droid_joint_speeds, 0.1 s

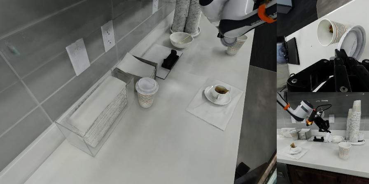R joints 6 18 -17 -111 -57 118 22, 572 -281 185, -9 -80 -60, -9 61 -79, 3. Camera 271 601 576, 51 -43 -74, -64 -77 1

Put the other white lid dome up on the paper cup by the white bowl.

[0.12, 0.19, -0.10, 0.06, -0.36, -0.31, 0.41, 1.00]
